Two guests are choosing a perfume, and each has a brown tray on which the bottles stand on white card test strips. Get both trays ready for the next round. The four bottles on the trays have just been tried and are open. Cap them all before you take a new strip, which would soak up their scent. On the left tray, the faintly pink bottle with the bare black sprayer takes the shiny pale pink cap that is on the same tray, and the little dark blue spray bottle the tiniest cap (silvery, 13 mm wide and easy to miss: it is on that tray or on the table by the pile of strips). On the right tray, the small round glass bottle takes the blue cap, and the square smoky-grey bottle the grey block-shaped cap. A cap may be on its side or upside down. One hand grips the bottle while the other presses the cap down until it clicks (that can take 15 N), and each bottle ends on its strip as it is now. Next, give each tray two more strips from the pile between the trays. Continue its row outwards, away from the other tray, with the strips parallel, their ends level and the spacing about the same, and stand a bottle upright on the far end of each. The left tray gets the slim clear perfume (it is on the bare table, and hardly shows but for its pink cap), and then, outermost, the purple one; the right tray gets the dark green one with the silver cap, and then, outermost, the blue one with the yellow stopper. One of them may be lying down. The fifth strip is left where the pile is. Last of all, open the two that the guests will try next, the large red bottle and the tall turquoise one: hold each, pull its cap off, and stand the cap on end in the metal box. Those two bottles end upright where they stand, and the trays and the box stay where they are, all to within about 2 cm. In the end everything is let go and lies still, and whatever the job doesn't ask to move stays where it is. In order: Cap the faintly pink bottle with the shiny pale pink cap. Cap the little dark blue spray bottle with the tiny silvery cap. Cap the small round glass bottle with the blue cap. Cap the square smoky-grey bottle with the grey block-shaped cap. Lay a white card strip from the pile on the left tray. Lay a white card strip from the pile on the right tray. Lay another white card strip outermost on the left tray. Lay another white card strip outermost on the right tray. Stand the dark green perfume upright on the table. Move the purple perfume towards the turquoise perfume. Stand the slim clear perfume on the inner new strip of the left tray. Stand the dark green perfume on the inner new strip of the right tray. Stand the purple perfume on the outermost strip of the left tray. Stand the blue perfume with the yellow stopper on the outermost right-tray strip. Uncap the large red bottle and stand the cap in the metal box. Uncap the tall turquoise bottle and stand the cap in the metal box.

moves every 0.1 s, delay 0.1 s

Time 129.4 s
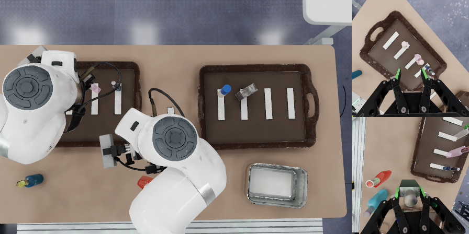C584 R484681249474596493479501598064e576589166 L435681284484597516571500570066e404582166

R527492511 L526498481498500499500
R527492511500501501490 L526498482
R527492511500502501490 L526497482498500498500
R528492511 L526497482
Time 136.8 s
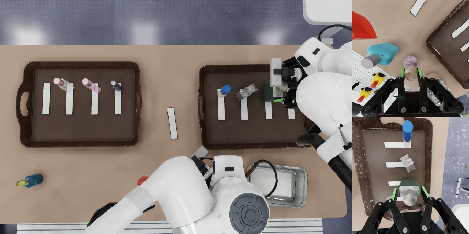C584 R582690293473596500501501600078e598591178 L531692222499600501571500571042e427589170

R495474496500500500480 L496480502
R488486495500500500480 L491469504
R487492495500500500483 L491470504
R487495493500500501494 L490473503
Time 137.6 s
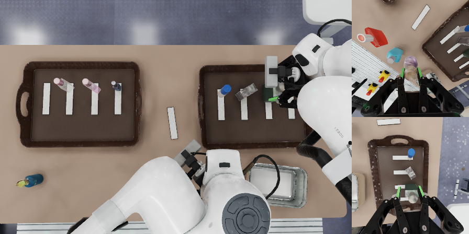C584 R571681288471596499501501600057e597587172 L523671226499600501571500571042e422584163

R482501493500500502500 L489477506
R479500492 L487472507
R478500491 L482481507
R476500490500501502500 L479494510
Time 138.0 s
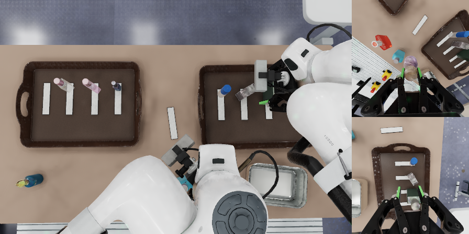C584 R564681286469595499500501600058e595586170 L519663228499600501571500570042e419582160

R469500488 L472498516
R471500489500500503500 L472496516
R472500489 L474498512
R472500489500501503500 L474499514
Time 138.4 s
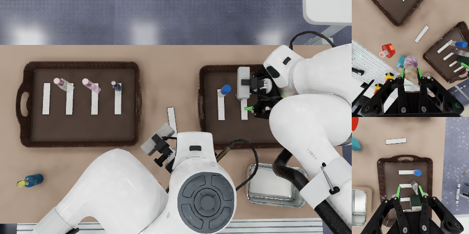C584 R551681281466594499500501600058e594585168 L507662235498600500571501571042e416580156

R471500489 L473499515
R471500489501500503500 L474499514
R471500489 L474499514
R472501489500501503500 L474499514
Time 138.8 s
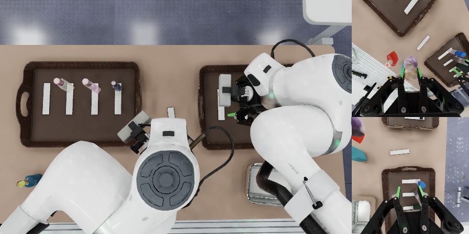C584 R539681276463593499500501600058e592585166 L495662242498600500571501571042e413579154

R472500489 L473499514
R472500489500500503500 L474499514
R471500489 L474498515
R471500489500501503500 L474498515
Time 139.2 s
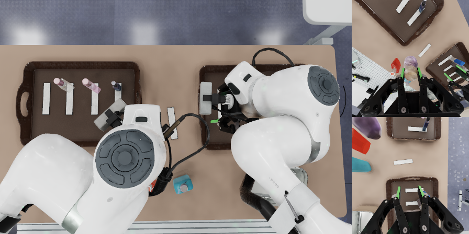C584 R526681272460592499500501600058e590585165 L483662248499600500571501571042e411578152

R471500490 L473499515
R471500489500501503500 L474499514
R472500490 L474499514
R472501490500500503500 L474498514
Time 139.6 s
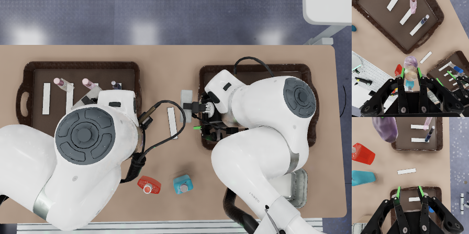C584 R514680267457590499501501600058e588585164 L471662255499600500571501571042e409578152

R471501490 L474498514
R470501490500500503500 L474498515
R471501491 L474499515
R471501491500501503500 L474499515
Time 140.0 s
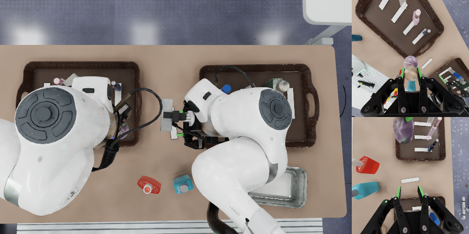C584 R502681262454589499500501600058e585585164 L459662261499600500571501571042e408578153

R471500491 L474499515
R470500490500501503500 L475499516
R471500491 L474499517
R471501491500500503500 L474499516
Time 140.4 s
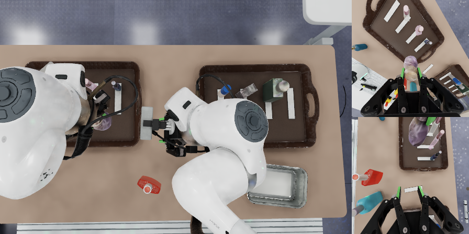C584 R489680258451587499501501600058e582586164 L448662267499600500571500571042e406578154

R470501491 L474498516
R470500491500501503500 L474498516
R471500491 L474499516
R471501491500500502500 L473499516
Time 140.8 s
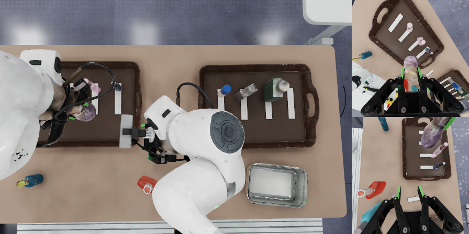C584 R477680253448586499501501600058e579588166 L436662274499600500571500571042e404579158

R471501491500500502500 L473498516
R471501492500500502500 L474498516
R470500490500500502500 L473499517
R467500490500501503500 L471499518
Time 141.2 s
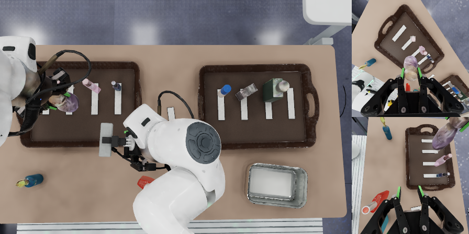C584 R465680248446584499500502600058e575590167 L425662280499600500571500571042e402580162

R471501491 L474498516
R472502491501500502500 L474499516
R470500491500500502500 L473499517
R471500491 L473500517
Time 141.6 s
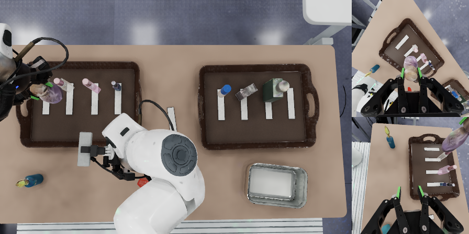C584 R452680244443582499500501600058e571592168 L413662287499600501571500571042e399582167

R473501492500501502500 L477506515
R473500493 L481512513
R470501491501500502500 L482520512
R469501491500500502500 L484524511
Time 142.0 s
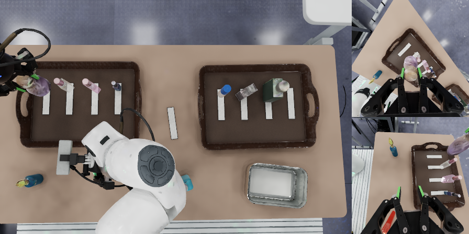C584 R440680239441580499500501600058e566596169 L403668292499600500571501571042e397584172

R471501491500500503500 L488527509
R471500491 L489527508
R470500491500501502500 L487527508e501506511
R469501491 L487527509e501507512
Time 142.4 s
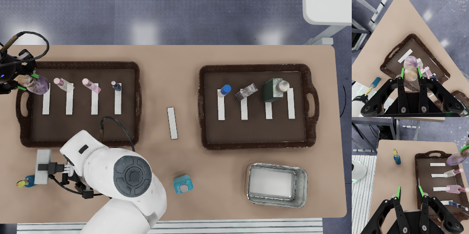C584 R427680235438578499500502600058e560600171 L397679295499600500571501571042e395587177

R471501492501500502500 L492524508
R471501492501500502500 L493521507
R471501492500501503500 L495509504
R470501492 L498501502
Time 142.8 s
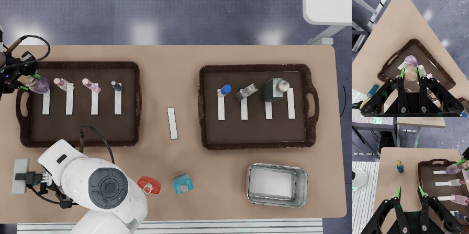C584 R415680230435576499500501600058e553606171 L394688297499600500571501571042e395589180

R470500491500500502500 L502497501
R470500491 L501498500
R471501491500500502500
R472501492
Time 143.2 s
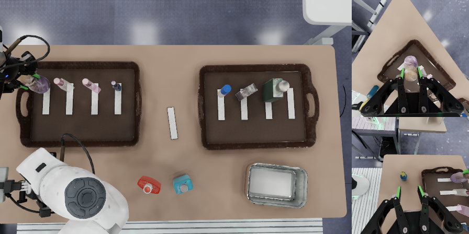C584 R403680226433574499500501600058e547612171 L394688297499600500571500570042e395589180

R482501495500501501500
R485500497500501501500
R486500498
R484501495501500501500
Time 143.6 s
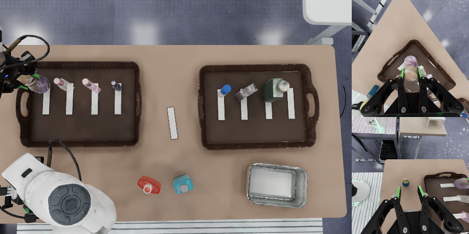C584 R396680224431573499501502600058e542618170 L394688297499600500571500570042e395589180

R488502496
R492500498
R493499499
R492501498500500501500
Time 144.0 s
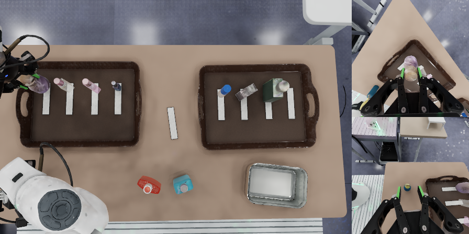C584 R392680222431572500500501600058e539622170 L394687297499600500571500570042e395589180

R492502498
R493501499
R492500498
R495501498
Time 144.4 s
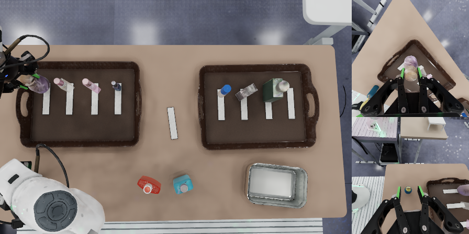C584 R389680221430571499500501600058e538624169 L394687297499600500571500570042e395589180

R498501500
R500501501
hold
hold
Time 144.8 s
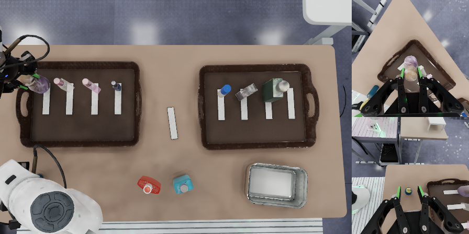C584 R388680221430572500500501600058e537626169 L394687297499600500571500570042e395589180

hold
R500514500 L501505500
R500527500 L501510500
R499535500 L501511500
R499531499 L500508501
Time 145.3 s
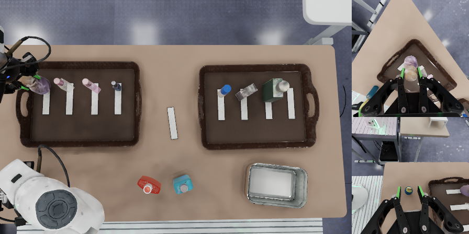C584 R388690221431572500501501600058e536628170 L394690297499600500571501570042e395590181

R500527499 L500504501
R500527500 L500504501
R499522500 L500504501
R499514500 L500502501
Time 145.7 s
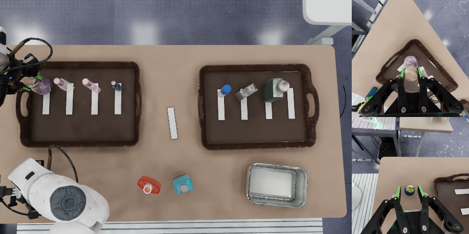C584 R389701221431572500501501600058e535632171 L394691297499600500571500570042e395590181

R499507500 L500501501500500500514
R500507500 L500501501500500500514
R499506500499500501460 L500501501500500500514
R499501500500500501460 L500501501500500500508
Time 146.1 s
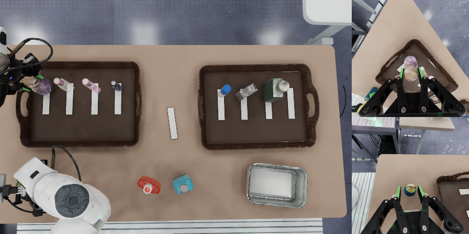C584 R388705221431572500501501600055e534634171 L394691297499600500571500570056e395590181

R499498500500499501460
R500499499500500500460
R500500499499500500465 L500489500
R500500500500500500465 L500479500
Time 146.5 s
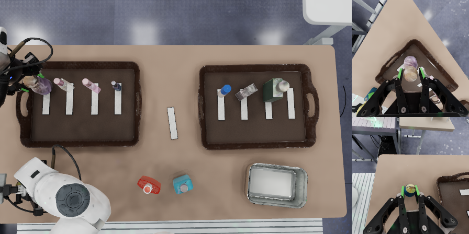C584 R388704221430572500501501600036e534635171 L394691297499600500571500570056e395590181

R500500500500500500465 L500476498
L500482497
R500496500 L500494499
R500492500
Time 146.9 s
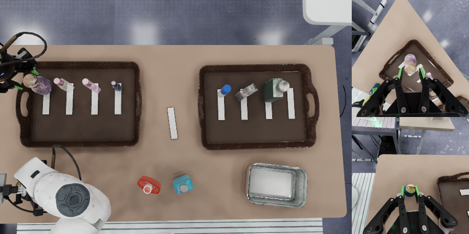C584 R388704221430572500501501600036e535634171 L394683297499600500571500570056e395589180

R508487502
R515485505
R525488508500502500490
R529492508
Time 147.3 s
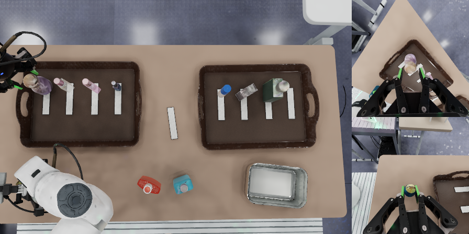C584 R393699223430572501502501600036e538627172 L394683297499600500571500570056e395589180

R531496508500502500490
R531495508
R530493509500502501490
R530494508
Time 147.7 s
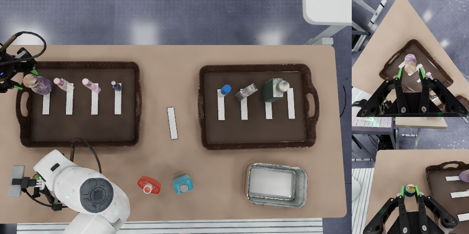C584 R406697227430572502505502600036e546616174 L394683297499600500571500570056e395589180

R530494508501502500490
R530494508500502500490
R530493508500502500490
R530494508500502501490
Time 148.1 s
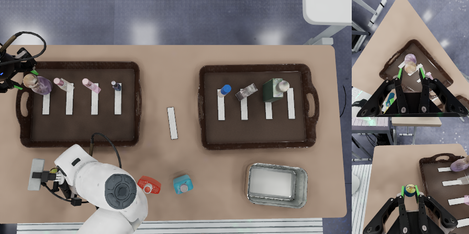C584 R418695231431572505508501600036e554608175 L394683297499600500571500570056e395589180

R530494509
R529494507500502501490
R532493509
R533493510501502500490
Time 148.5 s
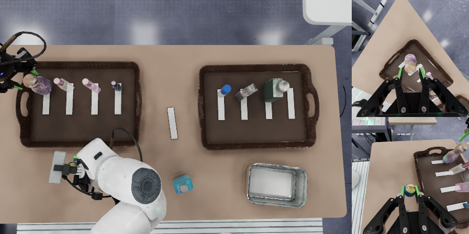C584 R431693236430571507511502599036e562602176 L394683297499600500571500570056e395589180

R529494508
R528494507500502500490
R530494508500502501490
R530493509500502500490
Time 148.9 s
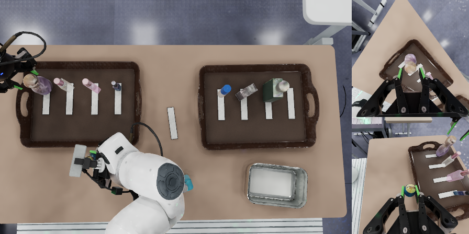C584 R444691240431572509514501599036e570596175 L394683297499600500571500570056e395589180

R530494508500502500490
R529493508
R529494508501502500490
R530494509
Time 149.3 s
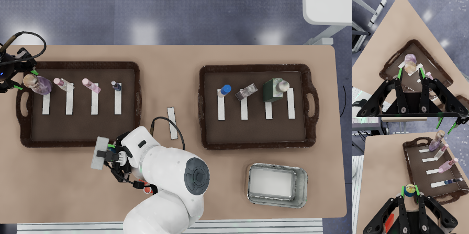C584 R457688245431572511517501598036e578592173 L394683297499600500571500570056e395589180

R529494507500502500490
R529494508
R529493509500502501490
R529493508
